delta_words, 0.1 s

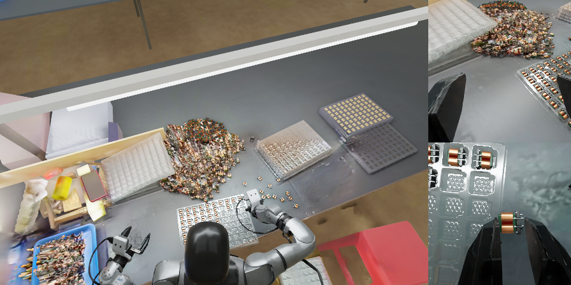R 166 1083 387, -15 88 46, 94 -2 33, 20. L -298 952 243, 34 25 91, 94 -9 -33, 80. Camera 1133, -1 82 57, 100 1 0

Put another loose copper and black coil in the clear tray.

R left 41 up 5 away 4 tipleft 1 close 20 L right 0
